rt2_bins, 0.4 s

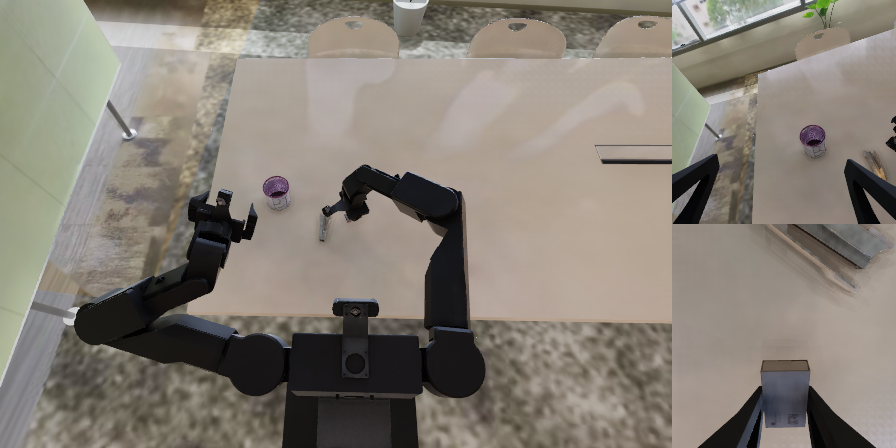R 517 -1 60, 3 0 -100, 92 39 3, 30. L 340 295 422, 95 -2 -32, -12 -94 -32, 100. Camera -128 15 1173, 48 3 -88, 2 -100 -2

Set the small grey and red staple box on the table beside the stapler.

0 120 144 117 128 127 129 191 128 128 128 128 128 128 2
